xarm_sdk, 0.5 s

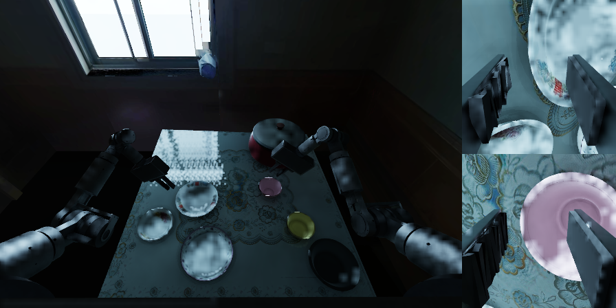R 678 -216 135, 13 45 -88, -25 -85 -47, 35. L 622 283 94, -14 -56 -82, -20 -79 58, 34. Base. Camera 59 0 864, 71 -1 -70, 0 -100 0
right.set_servo_cartesian([677.7, -215.5, 134.7, -151.9, -0.1, -16.2])
right.set_gripper_position(308)
left.set_servo_cartesian([622.2, 283.4, 94.1, 144.8, 0.0, -14.2])
left.set_gripper_position(305)
base.move(0.0, 0.0, 0.0)

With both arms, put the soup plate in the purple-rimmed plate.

right.set_servo_cartesian([556.7, 10.4, 124.9, -145.3, 0.0, -14.2])
right.set_gripper_position(301)
left.set_gripper_position(302)
base.move(0.0, -0.1, 0.0)
